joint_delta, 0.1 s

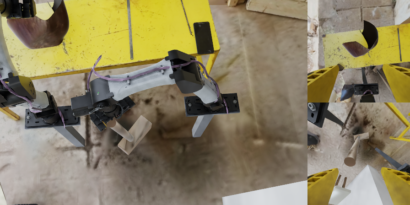R joints 98 115 100 -78 1 62, -45 58 118, 3 -5 -100, 57 -82 6, 94. L joints 12 77 98 -83 6 11, 277 349 313, 48 0 -88, -2 -100 -1, 94. Camera -376 -51 1208, 32 -3 -95, -8 -100 0

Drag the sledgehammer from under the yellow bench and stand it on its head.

R511429483422490511501
